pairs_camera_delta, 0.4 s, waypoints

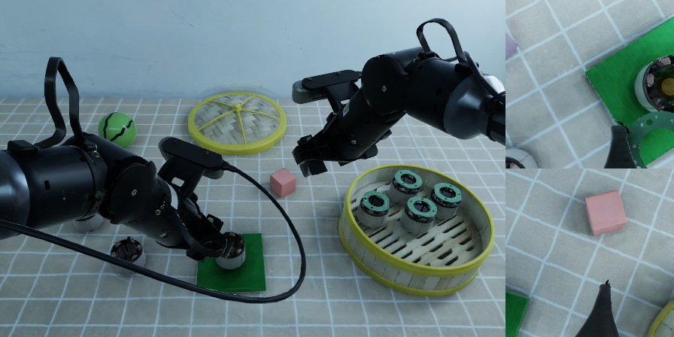R 108 -11 599, -20 37 91, 91 -27 31, 59. L -74 92 528, 22 39 89, 87 34 -36, 42. Camera 514, 1 -75 -67

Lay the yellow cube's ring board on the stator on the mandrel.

R: position x=+0 y=+1 z=+0 rotation rx=+0.1 ry=-0.2 rz=+0.0 grip=+1 | L: position x=+14 y=+8 z=-7 rotation rx=+0.5 ry=+2.8 rz=+1.4 grip=-8
